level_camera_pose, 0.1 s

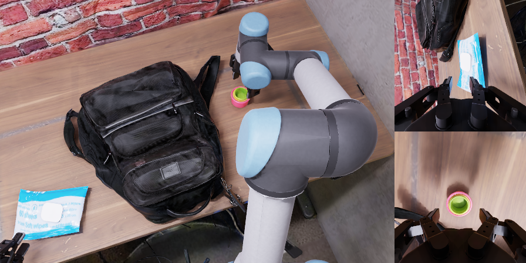R 149 1056 707, 0 100 0, 48 0 -87, 78. L -464 1037 198, 15 47 87, 3 88 -48, 35. Camera 1149, 0 89 45, 100 0 0
R537764427500600500548500413078 L384759299515547587503588452035

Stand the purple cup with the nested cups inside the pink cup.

R537758427499600500548500413078 L384759299515548587502587452035
